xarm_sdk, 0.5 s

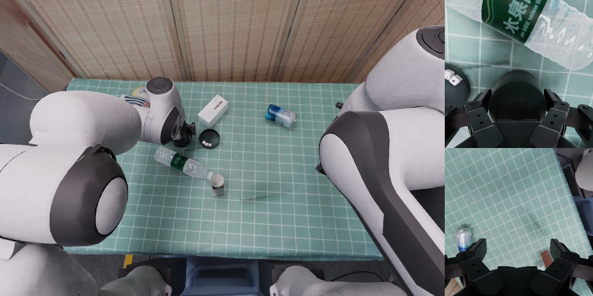R 339 -252 369, 0 0 -100, -89 46 0, 85. L 528 162 40, -1 1 -100, -4 100 1, 68. Camera 143 -14 889, 37 1 -93, 0 -100 -1
right.set_servo_cartesian([339.2, -252.1, 368.9, -180.0, 0.1, -117.5])
right.set_gripper_position(850)
left.set_servo_cartesian([527.6, 162.1, 40.1, 179.3, -0.4, -177.6])
left.set_gripper_position(684)

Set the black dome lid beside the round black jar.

right.set_servo_cartesian([339.2, -252.1, 368.9, -179.8, 0.1, -117.5])
left.set_servo_cartesian([537.0, 161.0, 32.0, 179.9, 0.1, -177.1])
left.set_gripper_position(285)
